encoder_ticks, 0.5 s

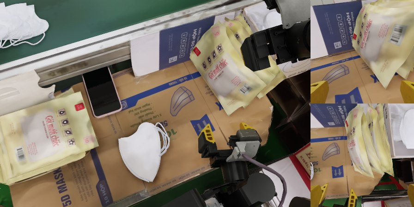R joints -20 94 109 -79 -12 -24, 357 -289 296, 48 5 -87, 12 -99 1, 92. L joints -74 133 63 60 -67 -3, 283 -214 81, 99 -11 -6, -12 -99 -12, 79. Camera 59 7 806, 41 -9 -91, -21 -98 0
1824,3120,3293,1152,1915,1780,92,1210,3561,2765,2728,1288,2018,79

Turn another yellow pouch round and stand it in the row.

1824,3120,3293,1152,1915,1780,94,1245,3284,2490,2747,1484,1990,94
